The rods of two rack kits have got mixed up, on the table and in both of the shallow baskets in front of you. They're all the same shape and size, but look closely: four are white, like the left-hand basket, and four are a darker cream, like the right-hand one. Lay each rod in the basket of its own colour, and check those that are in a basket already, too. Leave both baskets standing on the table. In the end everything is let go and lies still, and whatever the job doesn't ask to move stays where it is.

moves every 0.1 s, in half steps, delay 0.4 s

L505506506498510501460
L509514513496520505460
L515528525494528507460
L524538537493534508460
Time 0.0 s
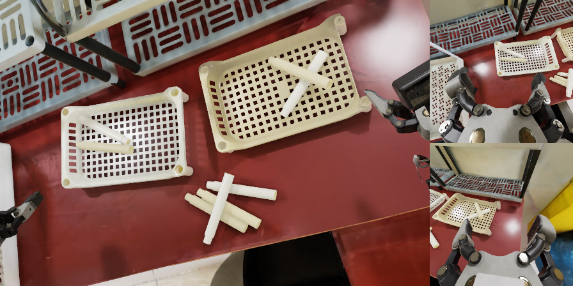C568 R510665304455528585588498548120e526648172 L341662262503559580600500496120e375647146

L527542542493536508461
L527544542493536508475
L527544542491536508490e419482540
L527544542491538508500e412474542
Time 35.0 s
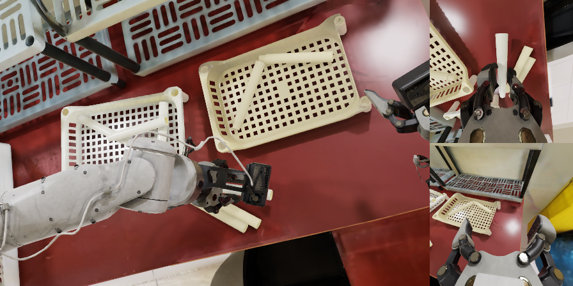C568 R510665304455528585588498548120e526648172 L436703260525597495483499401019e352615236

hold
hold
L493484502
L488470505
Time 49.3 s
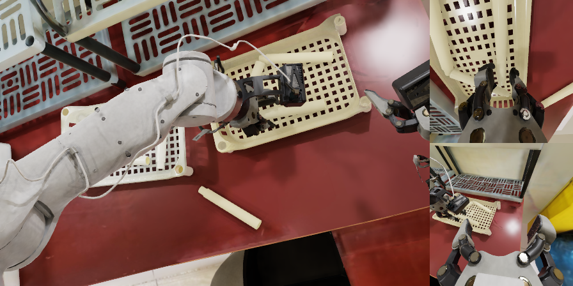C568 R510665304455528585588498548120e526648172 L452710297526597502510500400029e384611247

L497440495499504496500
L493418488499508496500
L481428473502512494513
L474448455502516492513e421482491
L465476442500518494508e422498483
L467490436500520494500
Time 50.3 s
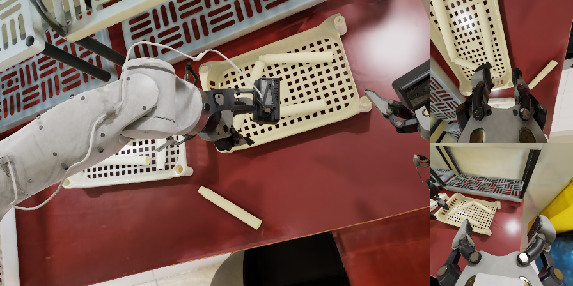C568 R510665304455528585588498548120e526648172 L445693285531595499495500400042e363604245

L467500436498518493500e448510465
L468500440498518493500e452512465
L475500444496518493500
L475502451496518493500
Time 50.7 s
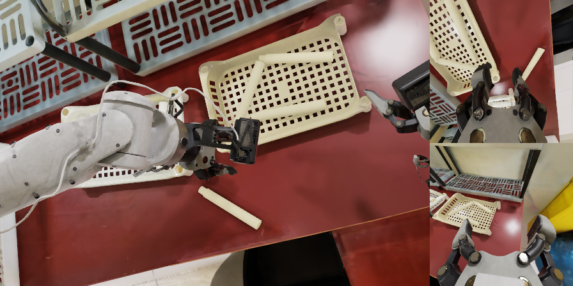C568 R510665304455528585588498548120e526648172 L437693272535593494483500402042e352603240

L479510458498518493500
L481516465497518495500
L486516471495518494500
L490518478495516494500
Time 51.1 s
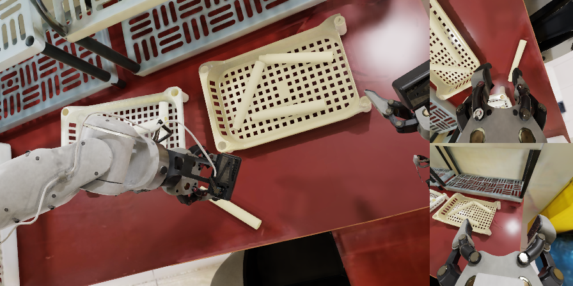C568 R510665304455528585588498548120e526648172 L431693261539591488470500405042e344605235

L489518486495514494500e507486511
L491516487495514494500e511478518
L489514497500510500500
L493512496
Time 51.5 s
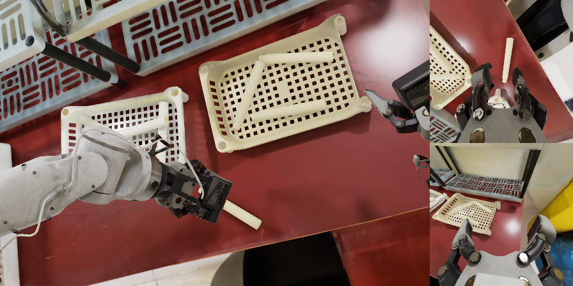C568 R510665304455528585588498548120e526648172 L429696256541589481457500410042e341605232

L497508495
L497510495e511478514
L497512495e511474518
L492508498
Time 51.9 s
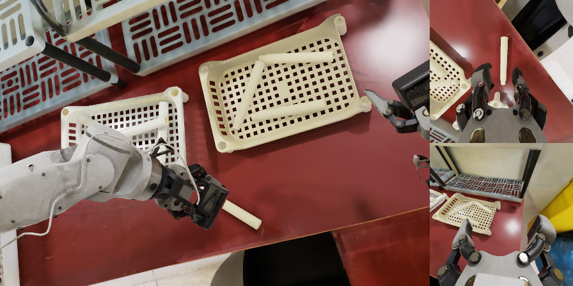C568 R510665304455528585588498548120e526648172 L427698254541588477452500413042e342603234

L496506499
L500506500
L500504500e509486511
Le508486509
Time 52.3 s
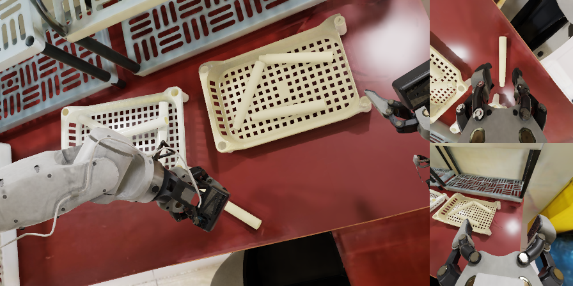C568 R510665304455528585588498548120e526648172 L427700253541588477451500413042e344601236

L496500501
hold
hold
L498518499500504500500
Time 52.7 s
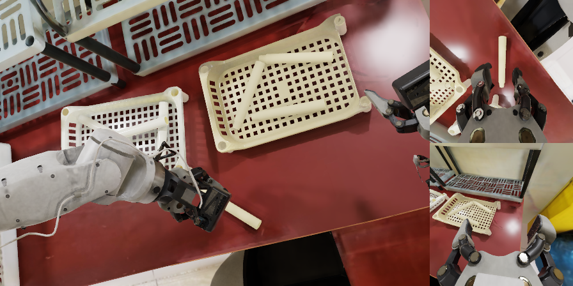C568 R510665304455528585588498548120e526648172 L427701253541588477451500413042e344600237

L498538501500506500500
L497552497
L499556496
L501544496e524512511
L501528498e521502513
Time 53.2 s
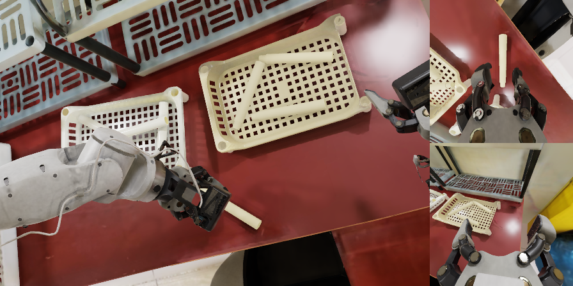C568 R510665304455528585588498548120e526648172 L427704254541588476449500414042e346601237

L498512501499502502460
L497504503500500500460
L499500502500500500472
L498500501500500500482
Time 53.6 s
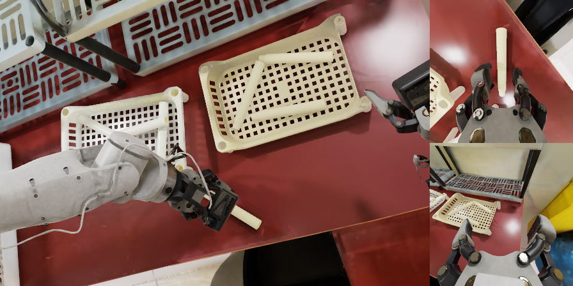C568 R510665304455528585588498548120e526648172 L427713253541588475449499414042e349605239

L498500499500500500482
L498500499500500500482
L499474502
L500446500
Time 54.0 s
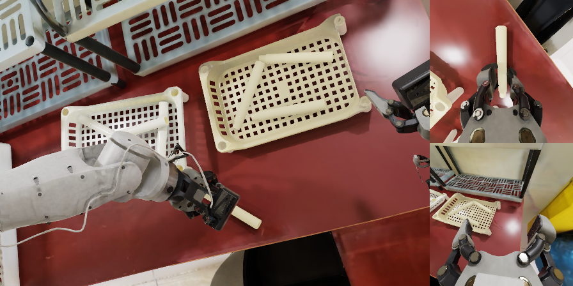C568 R510665304455528585588498548120e526648172 L427714253541588475449499414019e350603239

L501436502
L502438501
L502464501
L502488501
hold
Le505492504
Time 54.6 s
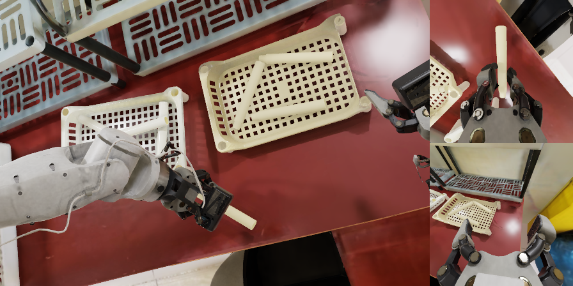C568 R510665304455528585588498548120e526648172 L427703253540588475449499414019e347599239

L503486503500498500490
L507470511500494500490
L518460530502486501490
L526456545502482501490
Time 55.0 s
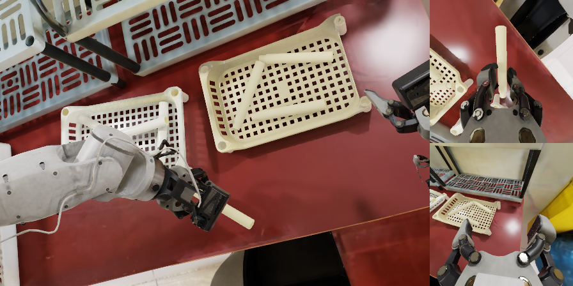C568 R510665304455528585588498548120e526648172 L427701253541588475449499414019e346596239

L536470555502482499490
L536486561502480499490
L536498561500478500490
L536500561500478500490
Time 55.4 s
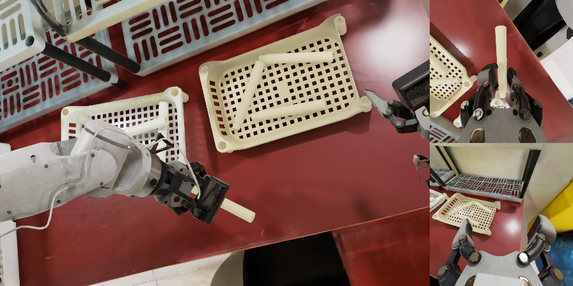C568 R510665304455528585588498548120e526648172 L430694258542588478457499410019e348593240

L536502561502480501490
L536502561502480501490
L537500559500478500490
L537500559500478500490
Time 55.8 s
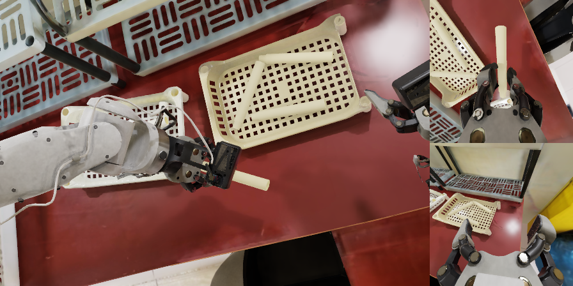C568 R510665304455528585588498548120e526648172 L437692270545588485471499404019e353593243

L537502559502480501490
L537502559502480501490
L537500559500478500490e540530506
L536500561500478500490e541532504
